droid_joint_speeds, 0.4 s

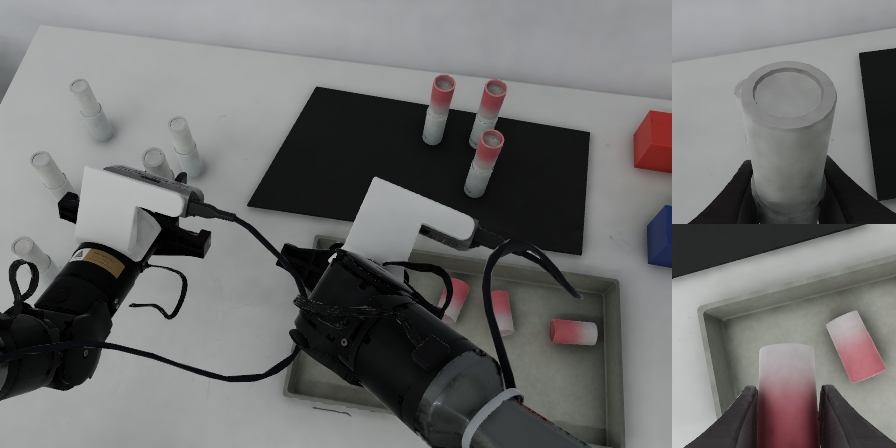R joints 52 111 -84 -28 50 80, 341 7 103, 48 2 -88, -21 -97 -14, 24. L joints -17 99 -32 -15 -43 8, 414 222 100, 93 -6 -37, -10 -99 -8, 23. Camera 91 -12 681, 47 8 -88, 17 -99 0

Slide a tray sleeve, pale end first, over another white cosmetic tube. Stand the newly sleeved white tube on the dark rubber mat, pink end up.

[-0.67, -0.31, -0.09, 1.72, 0.27, -1.04, 0.85, 0.06, 0.39, -0.14, 1.33, -0.61, -0.27, 0.88]
